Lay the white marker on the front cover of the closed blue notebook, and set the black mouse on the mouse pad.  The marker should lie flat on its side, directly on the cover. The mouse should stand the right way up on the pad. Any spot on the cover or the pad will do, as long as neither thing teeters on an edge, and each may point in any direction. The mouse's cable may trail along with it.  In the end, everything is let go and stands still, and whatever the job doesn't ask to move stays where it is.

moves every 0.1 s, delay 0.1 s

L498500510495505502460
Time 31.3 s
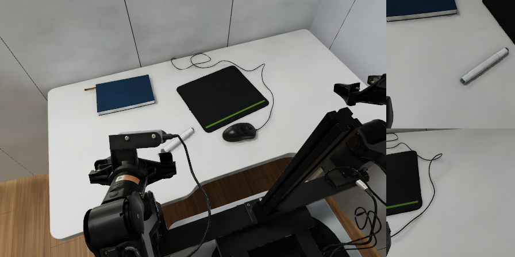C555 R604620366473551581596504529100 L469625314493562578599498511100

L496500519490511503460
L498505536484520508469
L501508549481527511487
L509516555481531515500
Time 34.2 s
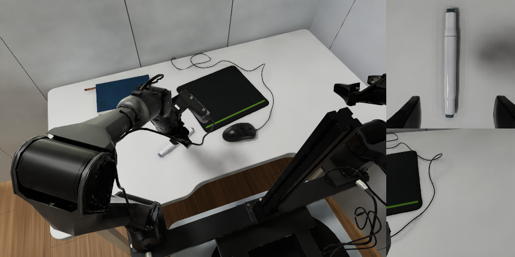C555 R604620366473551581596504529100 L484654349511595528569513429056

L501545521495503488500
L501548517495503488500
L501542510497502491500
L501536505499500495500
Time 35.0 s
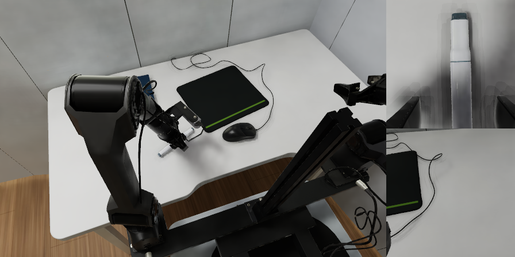C555 R604620366473551581596504529100 L484677357526594522567499426056

L500503496
L500502495
L500502495
L500502495
L500502495
L500502495
L499502495
L500502496
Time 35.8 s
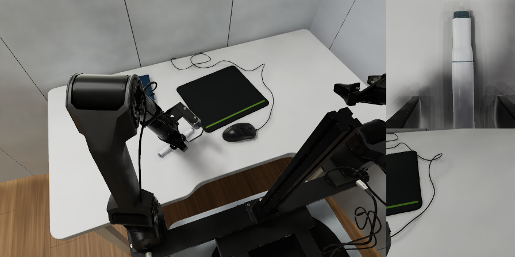C555 R604620366473551581596504529100 L484678358525594523567500426056

L500501497
L500501498
L500501498
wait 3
L499501498
hold
hold
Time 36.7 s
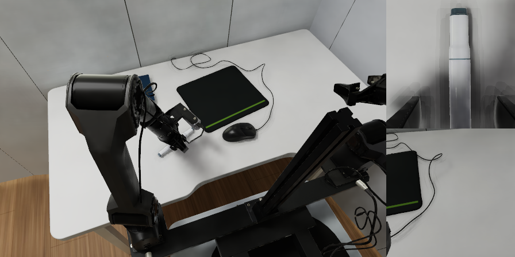C555 R604620366473551581596504529100 L484678357526594522568499427056

hold
hold
L500500500500500500460
L500500500500500500460
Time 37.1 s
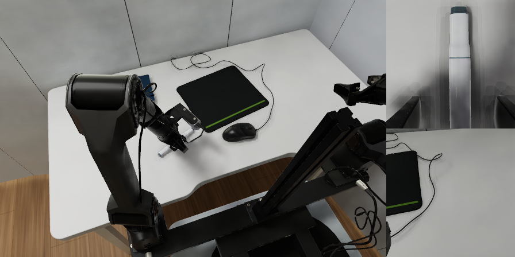C555 R604620366473551581596504529100 L484679357526594522568499427049

L500500500500500500460
L500500500500500500477
L500500500500500500486
L500500500500500500486
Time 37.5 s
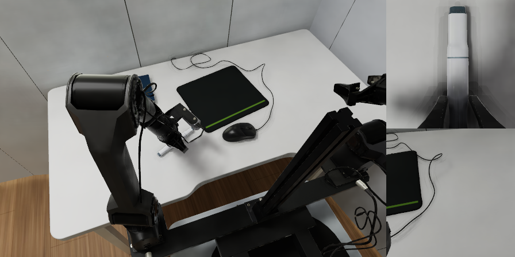C555 R604620366473551581596504529100 L484679357526594522568499427015

L500500500500500500486
L497487503
L493474507
L479463523
L466458538
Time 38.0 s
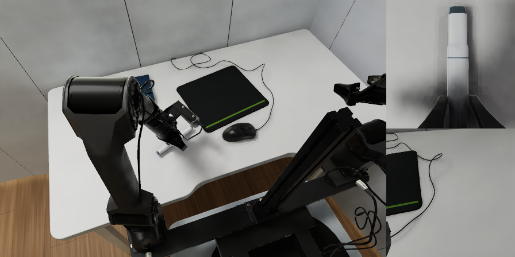C555 R604620366473551581596504529100 L482675358526594521568498427015

L455463548
L450471551
L448482551
L448488551
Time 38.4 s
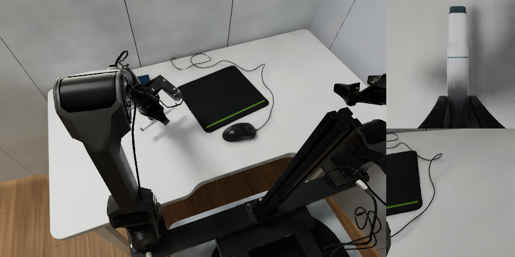C555 R604620366473551581596504529100 L470665372526594523569498428015

L447492552499503501490
L447495552
L447499552
L447502551
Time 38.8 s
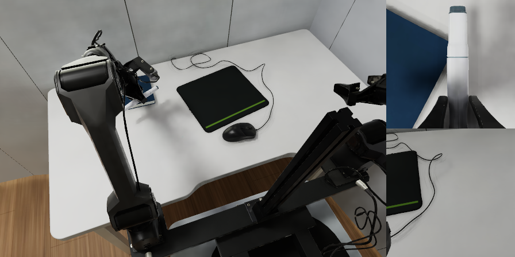C555 R604620366473551581596504529100 L450663393527594523569498428015

L452507546
L457510541
L469512528
L479513517
